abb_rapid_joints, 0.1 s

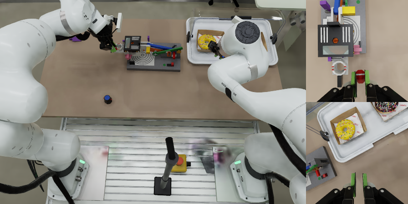R joints 2 -41 26 -155 8 141 52, 404 -243 200, 42 -4 -91, -45 -87 -18, 17. L joints -2 -11 -9 -131 -28 124 94, 474 222 151, -4 -35 -94, -100 -2 5, 20. Camera -208 25 1051, 42 1 -91, 2 -100 0
T_ROB_R: MoveAbsJ [1.7,-41.0,25.8,-154.9,8.2,140.9,51.8], vmax, fine, tool0;
T_ROB_R: g_MoveTo 16.7;
T_ROB_L: MoveAbsJ [-2.4,-10.5,-9.1,-130.8,-27.9,123.6,93.7], vmax, fine, tool0;
T_ROB_L: g_MoveTo 19.7;

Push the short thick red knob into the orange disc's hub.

T_ROB_R: g_MoveTo 17.0;
T_ROB_L: MoveAbsJ [-3.4,-7.2,-7.5,-126.7,-36.2,121.8,99.1], vmax, fine, tool0;
T_ROB_L: g_MoveTo 0.0;
